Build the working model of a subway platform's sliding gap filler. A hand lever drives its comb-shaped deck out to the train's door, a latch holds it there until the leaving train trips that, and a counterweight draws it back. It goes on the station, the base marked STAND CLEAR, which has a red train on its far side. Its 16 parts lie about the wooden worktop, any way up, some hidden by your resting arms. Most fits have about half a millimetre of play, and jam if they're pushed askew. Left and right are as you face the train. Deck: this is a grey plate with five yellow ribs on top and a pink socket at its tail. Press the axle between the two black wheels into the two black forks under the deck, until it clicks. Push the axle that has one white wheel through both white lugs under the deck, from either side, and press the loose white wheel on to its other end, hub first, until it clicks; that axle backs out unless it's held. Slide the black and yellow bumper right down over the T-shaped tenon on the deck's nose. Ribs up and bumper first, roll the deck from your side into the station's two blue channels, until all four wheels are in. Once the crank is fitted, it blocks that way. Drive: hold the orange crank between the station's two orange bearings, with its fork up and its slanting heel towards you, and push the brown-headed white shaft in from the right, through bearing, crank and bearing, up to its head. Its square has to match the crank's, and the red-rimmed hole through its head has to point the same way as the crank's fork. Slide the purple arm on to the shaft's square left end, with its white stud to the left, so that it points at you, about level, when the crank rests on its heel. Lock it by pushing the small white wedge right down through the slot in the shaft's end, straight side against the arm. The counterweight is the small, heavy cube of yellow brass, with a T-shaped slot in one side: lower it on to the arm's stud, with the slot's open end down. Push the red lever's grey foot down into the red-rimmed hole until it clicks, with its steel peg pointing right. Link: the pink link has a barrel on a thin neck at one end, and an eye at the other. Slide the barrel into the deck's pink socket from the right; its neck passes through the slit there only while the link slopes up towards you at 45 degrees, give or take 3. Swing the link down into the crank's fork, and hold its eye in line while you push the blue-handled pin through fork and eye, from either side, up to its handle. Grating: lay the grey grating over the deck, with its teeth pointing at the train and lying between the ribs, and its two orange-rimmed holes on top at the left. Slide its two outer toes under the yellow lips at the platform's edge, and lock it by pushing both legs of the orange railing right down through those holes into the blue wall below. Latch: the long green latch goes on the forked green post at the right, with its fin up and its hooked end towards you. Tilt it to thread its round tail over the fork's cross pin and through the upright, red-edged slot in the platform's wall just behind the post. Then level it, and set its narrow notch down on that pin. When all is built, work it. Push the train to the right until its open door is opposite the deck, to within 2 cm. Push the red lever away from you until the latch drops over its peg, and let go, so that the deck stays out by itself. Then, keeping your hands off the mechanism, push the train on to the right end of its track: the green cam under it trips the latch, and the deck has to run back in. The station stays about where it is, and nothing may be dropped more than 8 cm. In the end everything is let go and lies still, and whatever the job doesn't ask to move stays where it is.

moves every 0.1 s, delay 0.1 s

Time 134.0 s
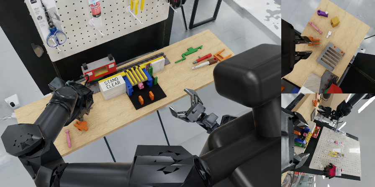C555 R534711400425470558566466567091e641691337 L440730386490599509551498586028e444641304

R496501495503499502500 L490501494499498499500
R496501496502500501500 L493501496499498499500
R497500496503500502500 L493501495
R496500494503499502500 L492501495499498499500
R496501496503499502500 L492501495498498499500
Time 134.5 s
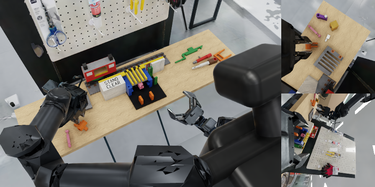C555 R533712397426464556567464565091e638692339 L435730383491599507548498588028e444641304

R496500495503500502500 L492501496
R497501497 L496500498499499499500
R499500498e501499507 L499501498
Re502499507
hold
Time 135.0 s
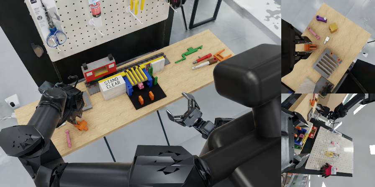C555 R532712396427460555568464564091e636693340 L433730382492600505546499589028e444641304

hold
hold
L499507500500501500508
L497514500500502501508
L497517499499501501506
L498516498
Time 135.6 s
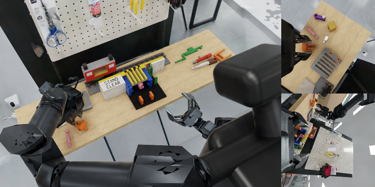C555 R532712396426460555567463564091e636693341 L432733383492599506547499588034e445641306

L499513498
L499511498
L499509498
L499509498
L500509498
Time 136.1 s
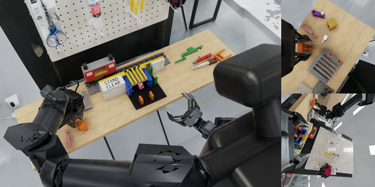C555 R532712396426460555567463564091e636693341 L431738383492599506547499588035e446644308

L500509498
L500506498
L500503498
L500502499
L500502499
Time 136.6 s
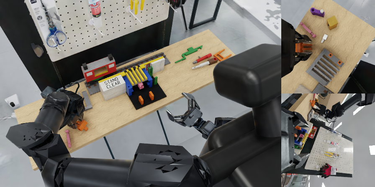C555 R532712396426460555567463564091e636693341 L431740383492600505547499588035e447644309

L500502498
L500502498
L500502498
L500502498
L500502498
L500502498
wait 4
L500500500500501500464
